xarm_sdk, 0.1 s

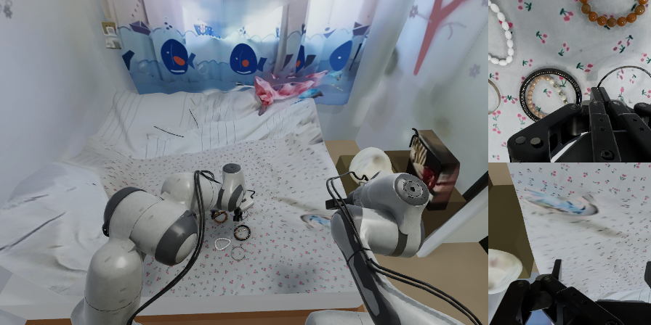R 354 -356 383, 47 1 -88, 1 100 2, 87. L 506 -7 65, -2 -9 -100, 98 -17 0, 4. Camera -115 -17 1072, 70 -1 -71, 0 -100 1
right.set_servo_cartesian([354.2, -355.9, 383.5, 178.7, 28.1, 178.9])
right.set_gripper_position(844)
left.set_servo_cartesian([506.3, -6.5, 64.9, -179.9, 5.0, 80.0])
left.set_gripper_position(34)

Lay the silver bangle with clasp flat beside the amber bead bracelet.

left.set_servo_cartesian([523.2, -8.0, 43.9, -179.4, 4.9, 81.1])
left.set_gripper_position(2)
